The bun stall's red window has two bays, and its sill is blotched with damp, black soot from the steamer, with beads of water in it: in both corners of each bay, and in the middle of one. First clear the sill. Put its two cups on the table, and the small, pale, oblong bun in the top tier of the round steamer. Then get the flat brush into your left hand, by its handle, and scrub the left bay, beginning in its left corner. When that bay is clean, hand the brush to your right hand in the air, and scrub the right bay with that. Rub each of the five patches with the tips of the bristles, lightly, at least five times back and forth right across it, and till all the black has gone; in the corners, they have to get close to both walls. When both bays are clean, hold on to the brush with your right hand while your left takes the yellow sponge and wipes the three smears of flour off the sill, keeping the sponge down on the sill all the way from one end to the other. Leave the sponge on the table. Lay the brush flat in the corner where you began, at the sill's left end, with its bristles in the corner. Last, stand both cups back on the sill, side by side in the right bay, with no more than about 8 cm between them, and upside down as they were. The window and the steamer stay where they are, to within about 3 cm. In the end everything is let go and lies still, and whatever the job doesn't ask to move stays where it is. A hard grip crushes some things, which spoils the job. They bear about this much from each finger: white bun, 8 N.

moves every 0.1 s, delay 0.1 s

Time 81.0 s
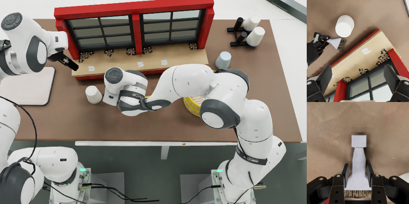C564 R451781392489597522411500454028e557668334 L409716398515597521581500441087e397654264

R501501499499500500481
R501501499499500500481
R501483499499500500481
R501465499
R503451499497504500490
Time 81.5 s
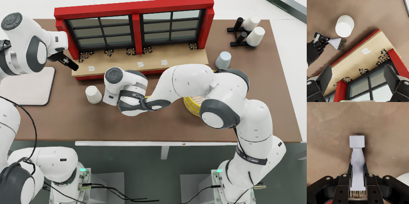C564 R451780392489597522411500454020e558668334 L409716398515597521581500441087e397654264

R508440498495508499490
R514440498491516499490
R517444499487522499490
R519451499484527500490
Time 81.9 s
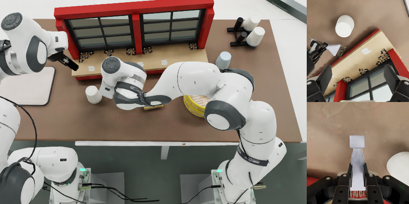C564 R451766394490598518407497464020e560665332 L409716398515597521581500441087e397654264

R518456499482531500490
R513470498487522500490
R508481495491512500490
R503490492495505500490
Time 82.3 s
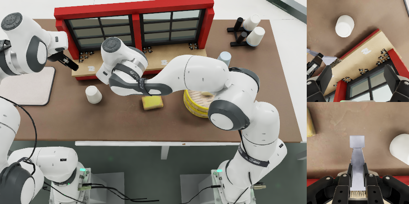C564 R456755396493599508401494490020e563663331 L409716398515597521581500441087e397654264

R502495489496502500490
R502495489496502499490
R502495490496501499490
R502495493
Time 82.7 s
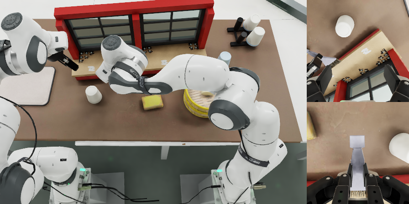C564 R456755395493600506400494493020e563663331 L409716398515597521581500441087e397654264

R502495497
R502496499
R502498500
R502499500
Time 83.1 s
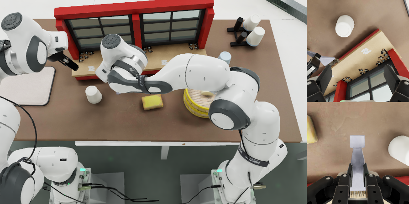C564 R456754394493600504400494494020e563663332 L409716398515597521581500441087e397654264

R501499499
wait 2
R506490501495510500490
R510480503490520500490
R513473506487528501490
R513470510486532501490
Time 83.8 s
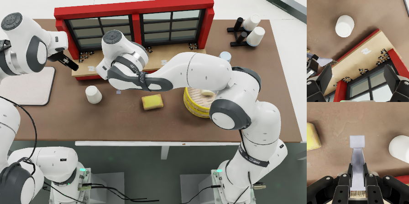C564 R458750393493600497400493505020e564663332 L409716398515597521581500441087e397654264

R513473510485534500490
R513477509484534500490
R511481509484534500490
R511483509484534500490
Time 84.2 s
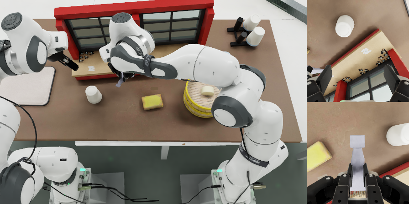C564 R463741394489598483408496539020e567662333 L409716398515597521581500441087e397654264

R512484509484535499490 L520489507493494494491
R513483509484535499490 L539478514486488489491
R513483508484535499490 L556468521480483485482
R514482508484535499490 L565463528476482484491
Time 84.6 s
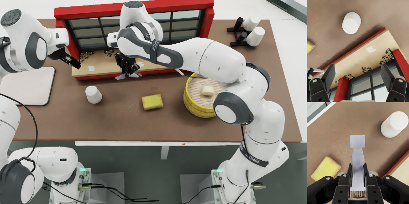C564 R467735396480594471427505568020e569662335 L415713398521596516584491447078e397653268

R515483508484535498490 L568462532474481484482
R516484507483535498490 L568463533474481483491
R517485506483535498490 L567463532474481483482
R518487505483535498490 L566462530474482483491
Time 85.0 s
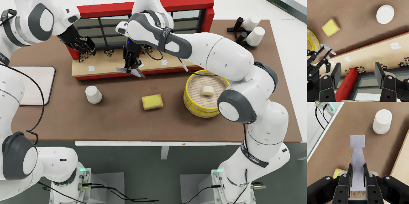C564 R470728398467587464454518587020e573660335 L435702405537593500588464469060e398648286

R519487505483535498490 L565463527475482484482
R520487504483535498490 L564464525475483485491
R520488505484536498490 L558477518480486488489
R519488506484536498490 L553490511483489492500
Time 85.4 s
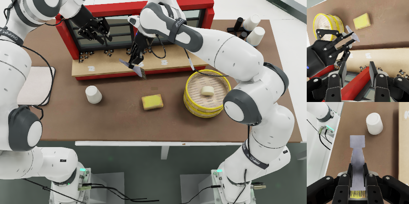C564 R474721400454580461485536592020e578657332 L454693413555582487583444496042e398648303

R519489506484537498490 L546510501489493496500
R518489506484537498490 L541523495493496498500
R519489507484537498490 L528519494496497500500
R519489507484537498490 L516512493497498500500
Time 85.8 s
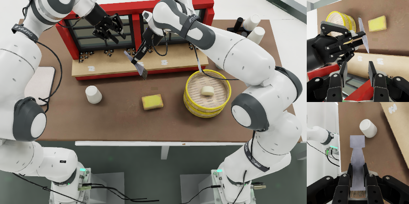C564 R478715401441573465515552584020e582653326 L468696414561578482579439506039e399649310

R516495505489527498490 L507503494498497501500
R512500503494516498490 L503498496499497501500
R507505502498509498490 L502498496499497501500
R503506503499506498490 L502498495
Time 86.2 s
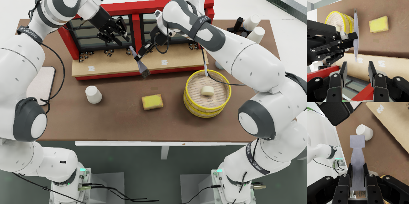C564 R482711402435570471534561572020e585650319 L470698414561577481579440507039e399649311

R501507504499505499490 L502498495
R501506504499505499490 L502498495
R501505503500504499490 L501498496
R501503502 L500499496
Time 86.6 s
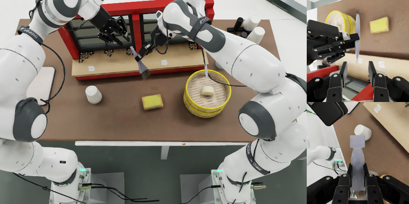C564 R482713402434570473537561570020e586650318 L471698414561577481579440509039e399649310

L499500497
L499501498
R500498499
hold
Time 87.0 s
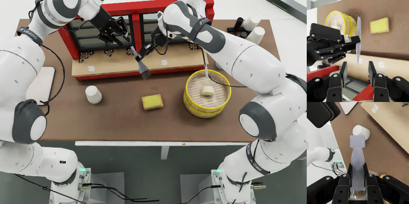C564 R482713403434571474538561569020e586650318 L471697413560578482580440509039e399649309

hold
hold
hold
hold
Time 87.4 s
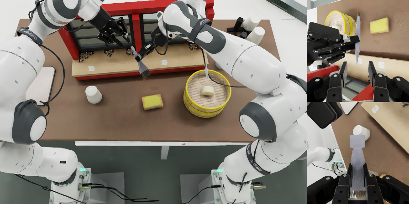C564 R482713403434571474538561570020e586650317 L471698413560578482580440510039e399649309

L506508500
L513516498500501501500
L518523497500502502500
L521526496499502503500
L518524497
